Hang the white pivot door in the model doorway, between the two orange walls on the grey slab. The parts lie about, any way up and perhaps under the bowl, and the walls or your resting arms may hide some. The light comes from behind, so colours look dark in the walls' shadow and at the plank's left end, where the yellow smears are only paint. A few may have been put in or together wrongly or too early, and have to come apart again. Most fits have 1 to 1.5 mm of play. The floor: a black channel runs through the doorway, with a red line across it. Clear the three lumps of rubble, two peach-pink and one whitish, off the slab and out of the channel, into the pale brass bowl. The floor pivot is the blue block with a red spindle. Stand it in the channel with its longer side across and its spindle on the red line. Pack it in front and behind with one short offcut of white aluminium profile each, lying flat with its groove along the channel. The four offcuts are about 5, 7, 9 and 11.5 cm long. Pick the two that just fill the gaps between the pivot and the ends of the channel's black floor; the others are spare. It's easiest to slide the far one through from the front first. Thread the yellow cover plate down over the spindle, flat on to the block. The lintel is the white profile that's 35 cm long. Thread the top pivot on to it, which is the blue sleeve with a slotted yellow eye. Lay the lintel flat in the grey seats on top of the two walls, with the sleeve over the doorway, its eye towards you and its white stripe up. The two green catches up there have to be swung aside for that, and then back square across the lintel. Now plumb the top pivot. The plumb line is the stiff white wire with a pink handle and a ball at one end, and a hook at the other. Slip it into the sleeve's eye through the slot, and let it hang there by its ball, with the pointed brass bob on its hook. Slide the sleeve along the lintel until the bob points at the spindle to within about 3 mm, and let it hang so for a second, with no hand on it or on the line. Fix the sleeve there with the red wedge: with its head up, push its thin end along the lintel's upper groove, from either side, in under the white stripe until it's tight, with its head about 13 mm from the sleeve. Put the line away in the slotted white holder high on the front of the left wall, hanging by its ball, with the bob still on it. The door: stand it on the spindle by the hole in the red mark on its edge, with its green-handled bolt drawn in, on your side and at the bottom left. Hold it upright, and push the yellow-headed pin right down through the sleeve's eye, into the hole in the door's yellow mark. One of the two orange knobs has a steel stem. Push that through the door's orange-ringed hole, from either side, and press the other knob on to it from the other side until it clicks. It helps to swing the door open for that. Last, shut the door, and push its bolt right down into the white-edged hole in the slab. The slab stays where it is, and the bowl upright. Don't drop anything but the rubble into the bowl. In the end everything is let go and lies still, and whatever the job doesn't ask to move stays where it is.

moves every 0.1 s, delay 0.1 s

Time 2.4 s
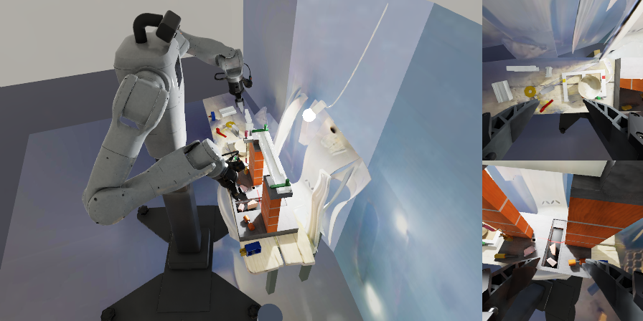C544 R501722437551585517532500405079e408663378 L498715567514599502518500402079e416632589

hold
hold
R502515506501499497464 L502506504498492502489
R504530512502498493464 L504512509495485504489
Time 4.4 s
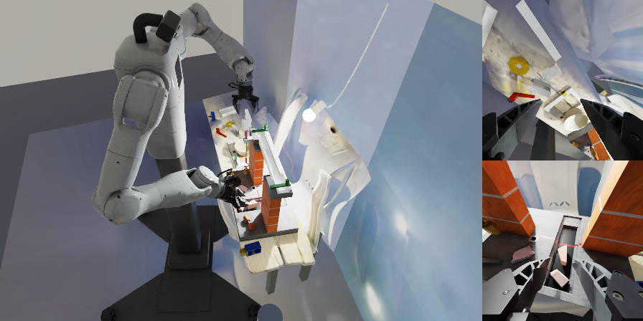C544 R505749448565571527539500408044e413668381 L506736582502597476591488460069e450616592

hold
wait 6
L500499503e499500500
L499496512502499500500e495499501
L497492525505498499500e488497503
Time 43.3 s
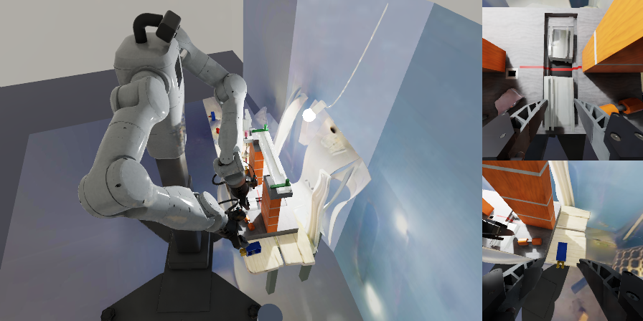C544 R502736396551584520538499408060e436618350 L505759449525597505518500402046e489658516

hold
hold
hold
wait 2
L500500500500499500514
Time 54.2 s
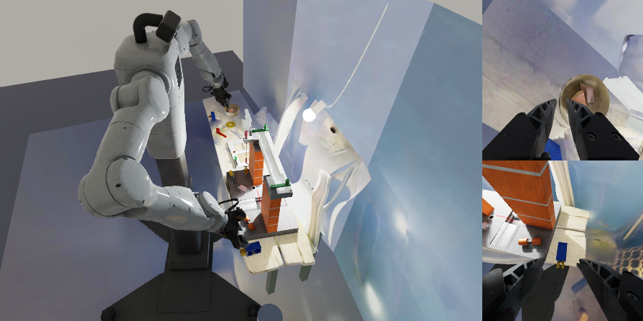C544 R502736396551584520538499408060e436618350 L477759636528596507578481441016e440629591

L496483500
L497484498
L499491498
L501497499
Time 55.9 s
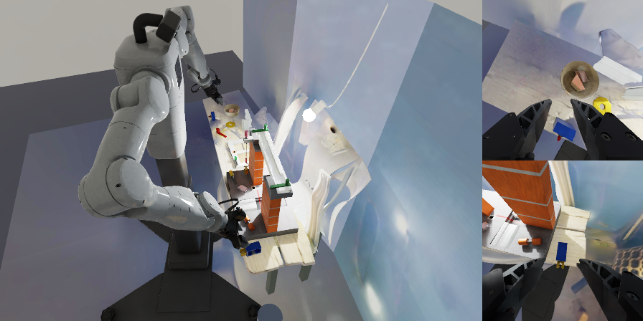C544 R502736396551584520538499408060e436618350 L467750630540589520560491420035e434616594

L463503477513516496500
L463504477513516496500
L466506477514515496500
L468508479515514497500
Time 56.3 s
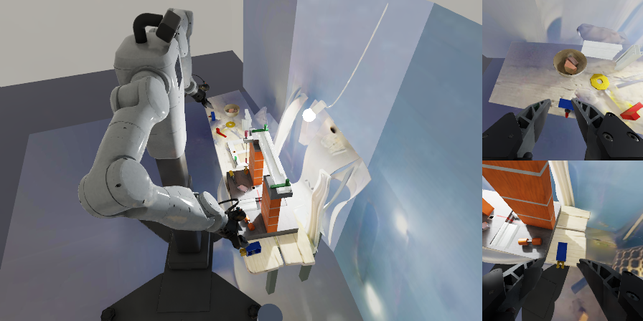C544 R502736396551584520538499408060e436618350 L456749622554579527538506408036e433619593

L477509484511511498500
L484508491508507499500
L491506496506505499500
L493505497504504499500
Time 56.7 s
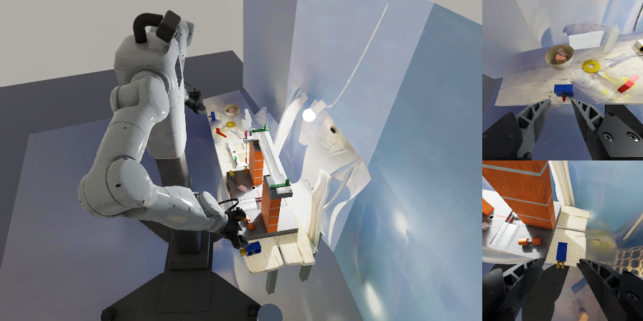C544 R502736396551584520538499408060e436618350 L449752617562573530524519405036e432628592

L494506499505505498500
L495508498506506498500
L495506500504503499500
L497502501
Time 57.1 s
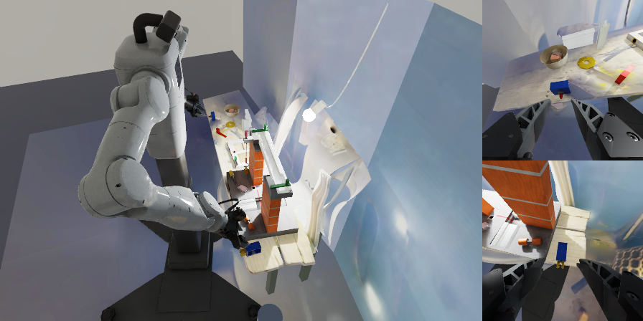C544 R502736396551584520538499408060e436618350 L448754615566569530518525405036e426633590

L498500501
L498501500
hold
L498501500
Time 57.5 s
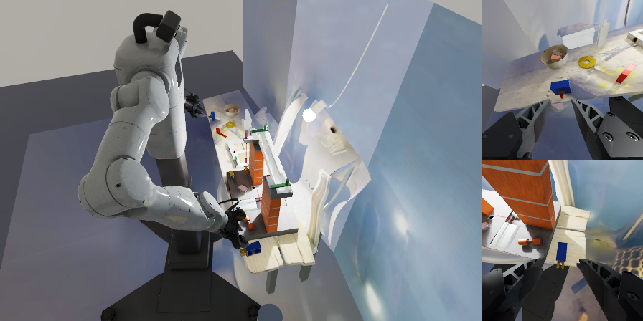C544 R502736396551584520538499408060e436618350 L448754615567568531517526405036e425633590

L498501500
L498501500
L498501500
L498501500
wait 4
L507507502500499500500
L513515505500498500500
L518516507
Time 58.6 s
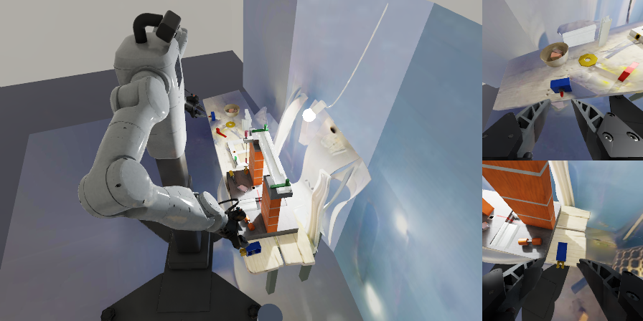C544 R502736396551584520538499408060e436618350 L448757616566569531518526405036e425635590

L518514508
L514509507
L510506505
L505503502e494502498
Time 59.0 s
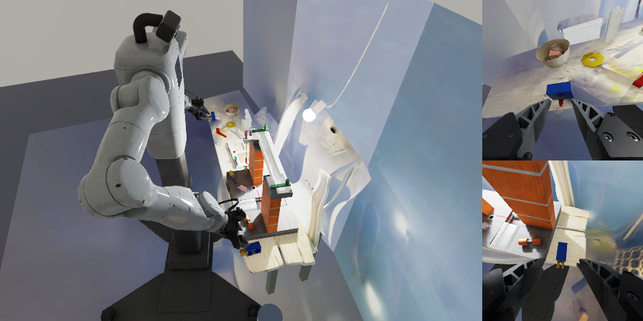C544 R502736396551584520538499408060e436618350 L454762618566569532519525405036e424639588

L502501501e494499499
L499499501500499500464
L500500501500499500464
L501499500500500500478
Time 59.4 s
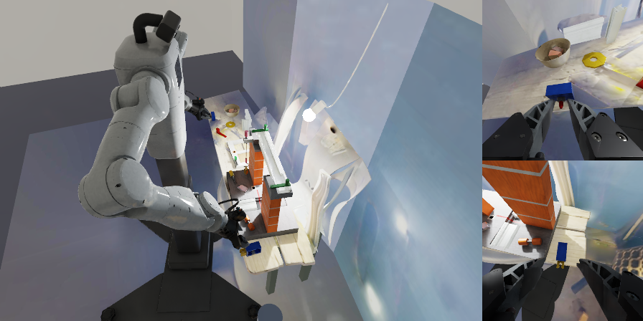C544 R502736396551584520538499408060e436618350 L454763619566568532519525405018e423640587

L501499500501500500487
L501499500501500500487
L500500500500500500487
hold
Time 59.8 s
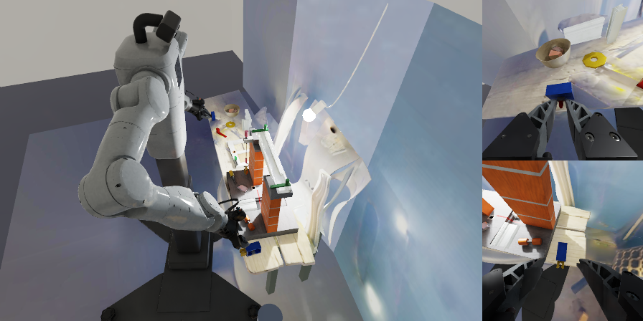C544 R502736396551584520538499408060e436618350 L455763619566568532520526405014e423639588

hold
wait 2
L495486500
L490473499
L491480492504501500490
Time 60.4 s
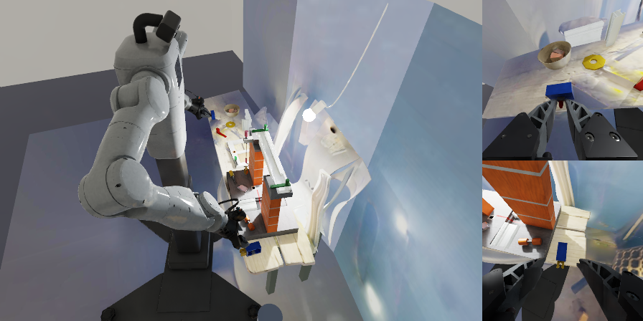C544 R502736396551584520538499408060e436618350 L454759619566568533520526406014e423638588

L495493484508502499490
L498499478509502498490
L500500478511503498490
L500501471512504499490e486513492
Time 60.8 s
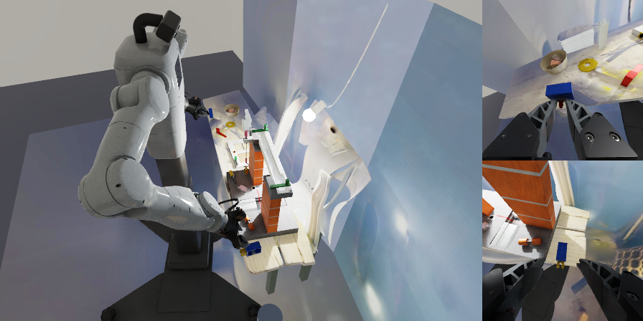C544 R502736396551584520538499408060e436618350 L452755614568562539517538409014e423636589

L499501466513505500490e483514491
L499499454514508503490
L501499443515512506490
L506499433510515509490
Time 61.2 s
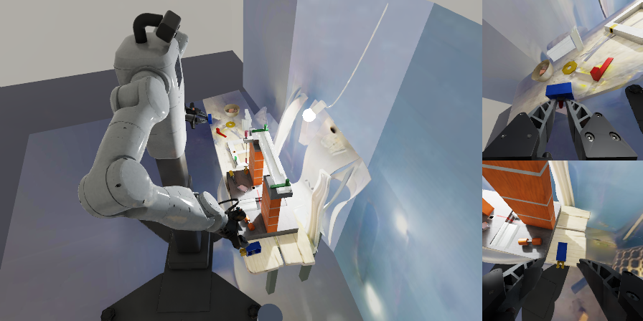C544 R502736396551584520538499408060e436618350 L452754598572555543505558419014e418642586

L510500431507516511490
L516498433503519513490
L518498432500520515490
L520494434499523516490
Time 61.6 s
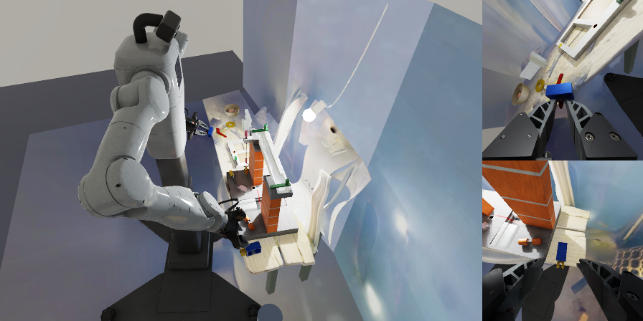C544 R502736396551584520538499408060e436618350 L456755570570565530473563428014e419643585

L521493433497524516490
L522491437497525516490
L522489438497526515490
L522487442498527512490
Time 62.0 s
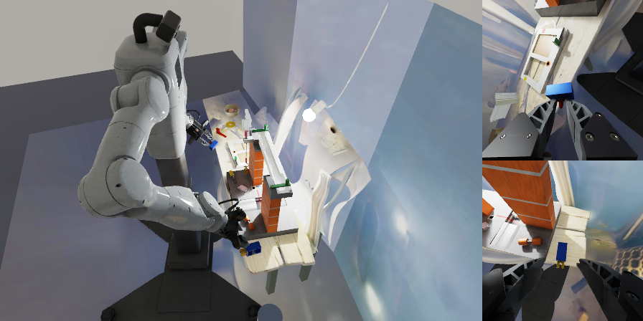C544 R502736396551584520538499408060e436618350 L462754543557582504433549444014e426638589

L521487445499527510490
L519487450501526508490
L518487453501525506490
L517488454502524504490
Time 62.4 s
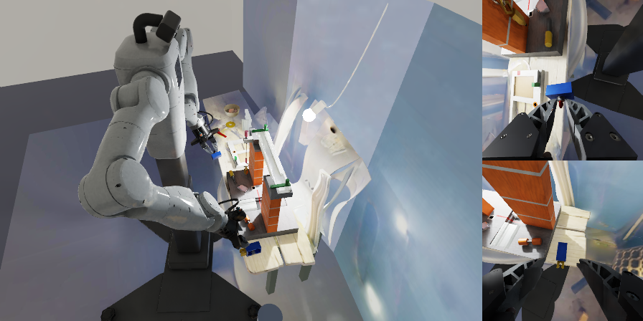C544 R502736396551584520538499408060e436618350 L468750522540591485410536477014e432638589

L517488457503523503490
L517488456503522501490
L519488457504523499490e522525486
L520489455505524498490
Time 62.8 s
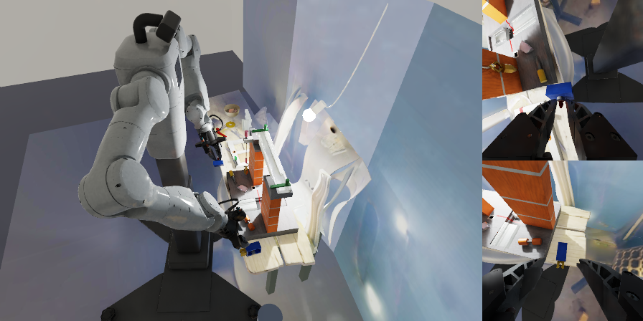C544 R502736396551584520538499408060e436618350 L474746505529593479406532512014e440646585

L522489455507524496490
L527490452509526493490
L530491450510528491490
L534494451512527488490
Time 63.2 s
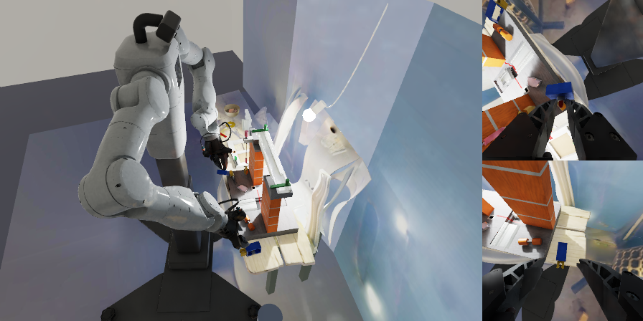C544 R502736396551584520538499408060e436618350 L482743486526594480419533549014e456657573

L536496453513526487490e551513447
L537499457514526486490e542509446
L539502461515524485490
L539506466516524485490
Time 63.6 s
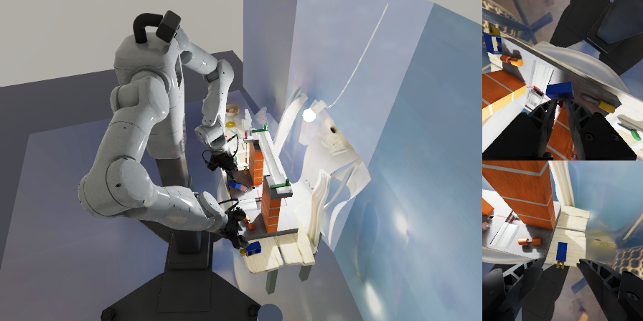C544 R502736396551584520538499408060e436618350 L496742467537592487450532581013e477661552

L540508470516524485490
L541511477516523485490
L541513480516523486490
L537512486514520489490
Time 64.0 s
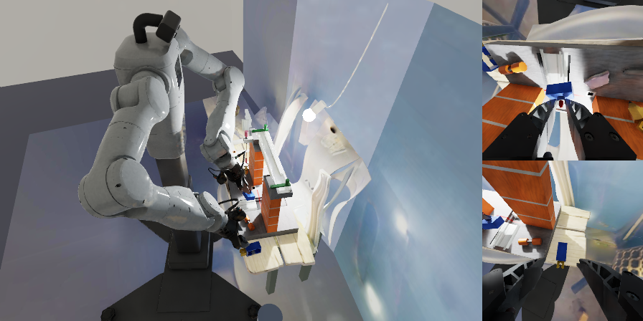C544 R502736396551584520538499408060e436618350 L511746455552585491488517598013e487660533

L532510490512517492490
L518505496507509495490
L507501499502502498490
hold
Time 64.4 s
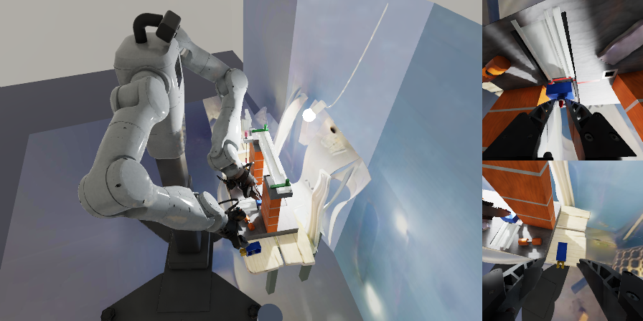C544 R502736396551584520538499408060e436618350 L521749452558581492508504600013e490657525

hold
L500499498
L500499498
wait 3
L500505499
L500510499499500501490
L501508501
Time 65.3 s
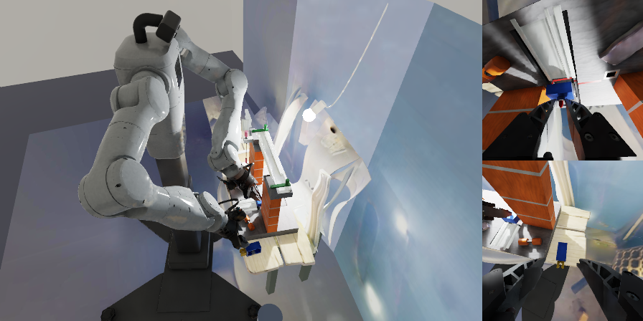C544 R502736396551584520538499408060e436618350 L521750451558581492508504600013e490658525

L504503502
L506501502
L506500503
L503501502501499495490
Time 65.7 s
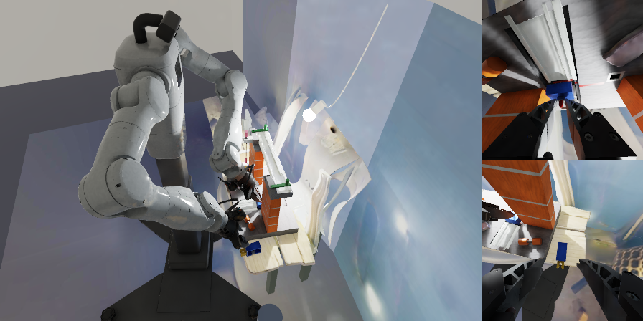C544 R502736396551584520538499408060e436618350 L522752451557582491508505600013e489658525

L500502501502500490490
L495505501502500490494
L495505501502500490494
L496506502496500494494
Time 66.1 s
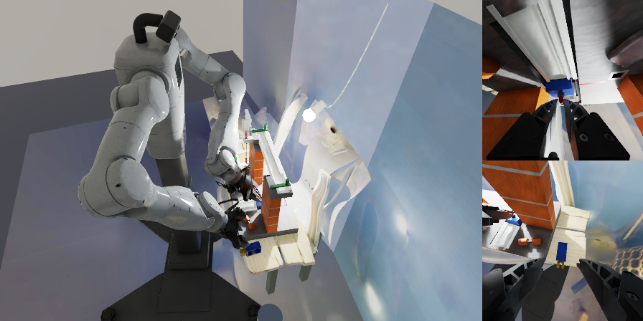C544 R502736396551584520538499408060e436618350 L523752451567574493508502600007e488660522

L496508504490500497494
L496507505493501499494
L496505505
L498503501503500501494
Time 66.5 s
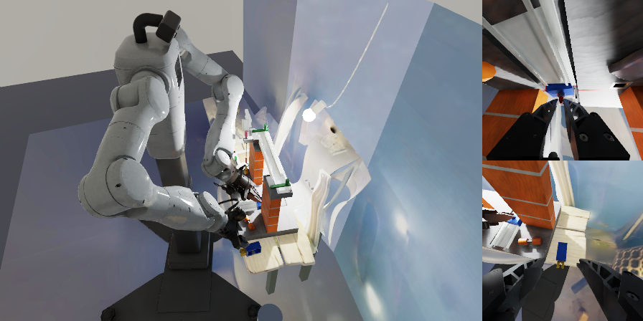C544 R502736396551584520538499408060e436618350 L522754452571569487508510599007e486662524

L498504499506500502494
L498504499507500502494
L498504499507500501494
L498506499504500501494
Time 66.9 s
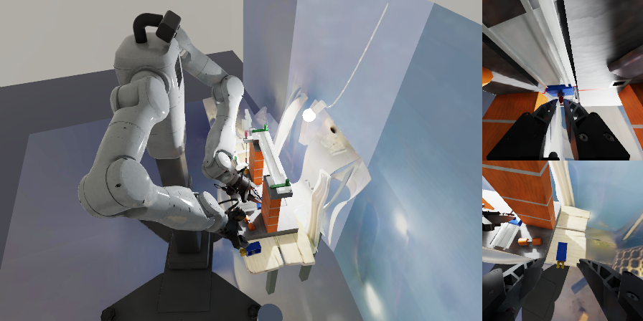C544 R502736396551584520538499408060e436618350 L522754452570571491508504600007e486662521

L498508500
L498507501
L498507501
L498507501
L498507501
L498507501
L498507501
L498507501
L498507501
L498507501
L498507501
L498507501
L498507501
L498507501
L500504501
L501500500
L501500500500500501517
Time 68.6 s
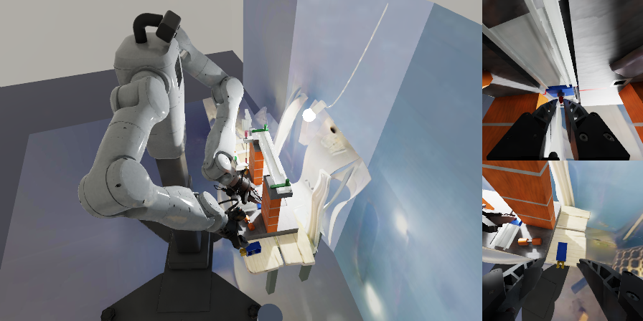C544 R502736396551584520538499408060e436618350 L522755451570571494508500600007e486662519

L501501500500500500517
L501501501500500500512
hold
hold
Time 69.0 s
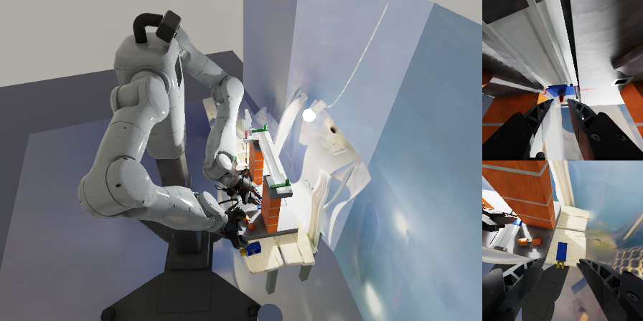C544 R502736396551584520538499408060e436618350 L523755451570572494508501600022e486662519

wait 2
L494494501
L489488501
L487485500
L487486501
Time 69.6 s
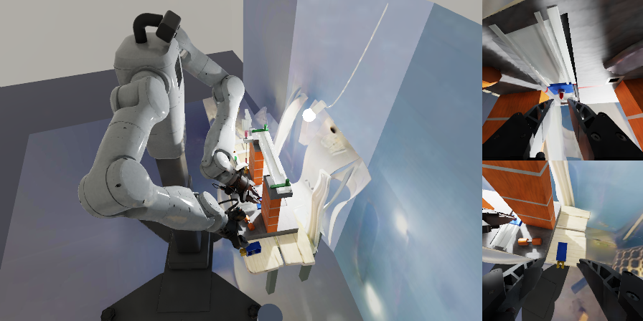C544 R502736396551584520538499408060e436618350 L520752451569572494508500600022e487661520

L493491500
L498497500
hold
hold
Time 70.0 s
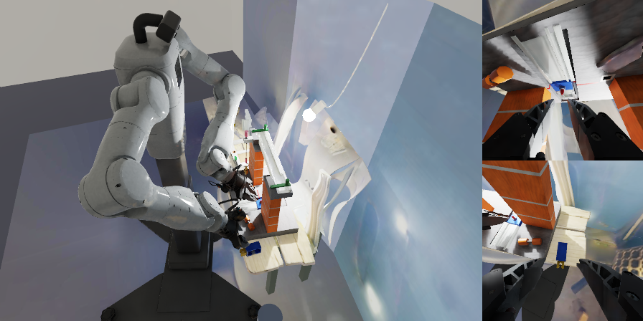C544 R502736396551584520538499408060e436618350 L517749451569572494508501600022e488660521

hold
L496499507499492505540
L491498513497485510540
L486496514494478513531
L482497517493474515512
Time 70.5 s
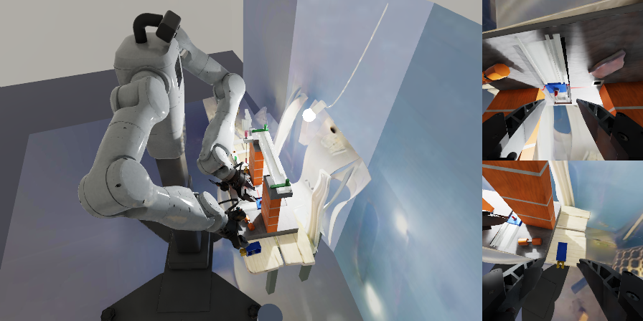C544 R502736396551584520538499408060e436618350 L515749456562578502493503600059e487661523

L481498517493473516500
L482499518494472516500e502497509
L482499518494472515500e504495509
L485496518495473513500
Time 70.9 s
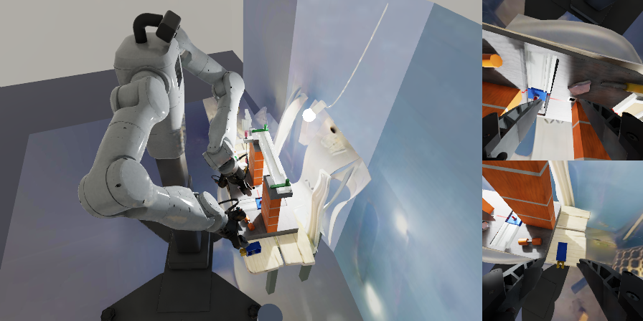C544 R502736396551584520538499408060e436618350 L506749464538591515453505588066e486662527

L487498515496476512500
L488499510496479510500
L494500506497488505500e501498506
L498500502499497501500e504496502
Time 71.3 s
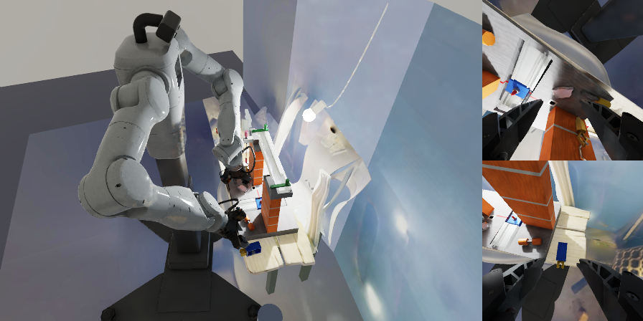C544 R502736396551584520538499408060e436618350 L501748469519596519428500570066e485662532

hold
hold
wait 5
L502509500
L504517501
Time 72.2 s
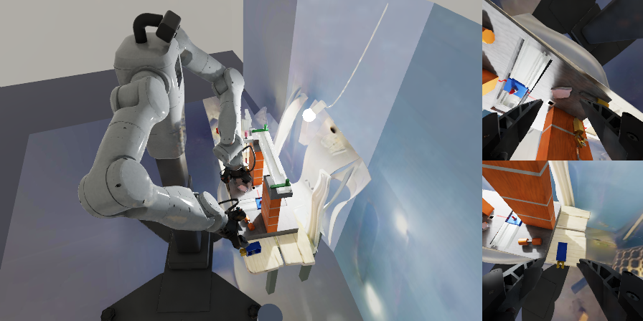C544 R502736396551584520538499408060e436618350 L501748470518597519426500568066e486661532

L503521504
L503520504
L502515503e499501498
L501510502e502499498
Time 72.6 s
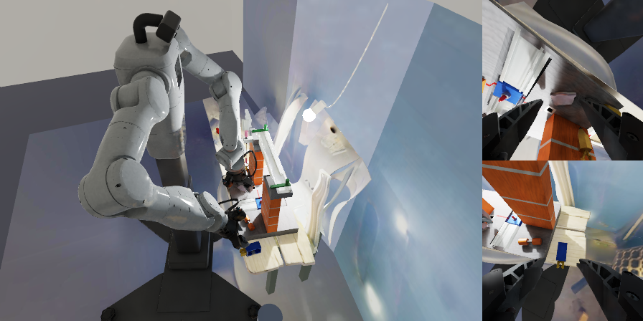C544 R502736396551584520538499408060e436618350 L502756470518597519426500568066e484664531

L502504502
L501502502
L500501501500500500460
L500501501500500500460
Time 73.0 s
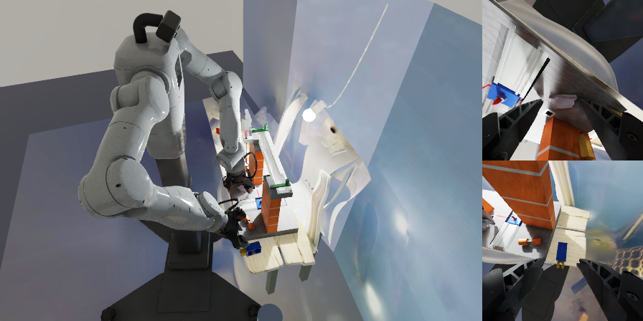C544 R502736396551584520538499408060e436618350 L502757471518597519426500568059e484663531

L500501501500500501460
L500501501500500501460
L501501501500500500460
L501500501500500500460
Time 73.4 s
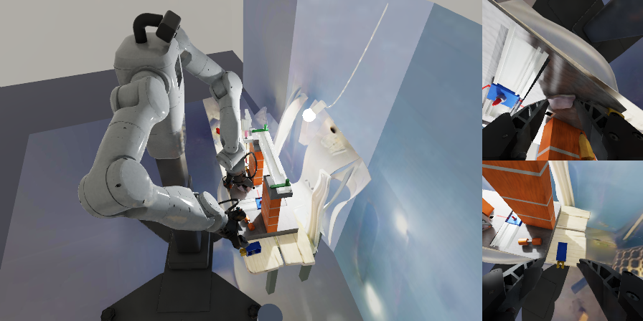C544 R502736396551584520538499408060e436618350 L502757471517597519427500568043e484663531

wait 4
L500487501
L500473501
L496475506503507498490
L492484514507514496490
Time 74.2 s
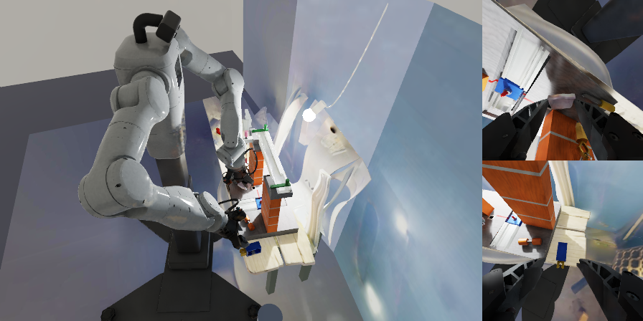C544 R502736396551584520538499408060e436618350 L502751472518596520427499569043e487660532

L482492529513521498490e520475498
L477495539516525499490e522471496
L478496552516527502490
L477498559515526505490
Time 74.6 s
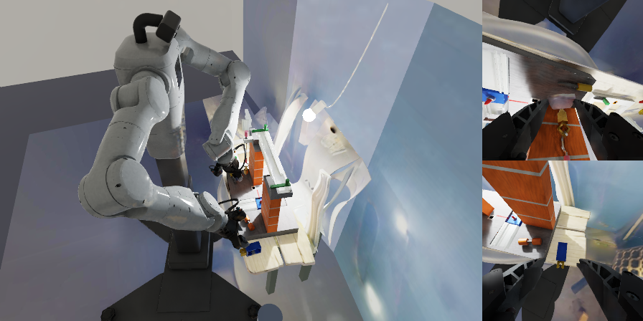C544 R502736396551584520538499408060e436618350 L495748484527592529451487586043e494651533

L481499565514523508490e513470517
L483499565512521511490e513465516
L493497568511519511490
L493498569510517513490
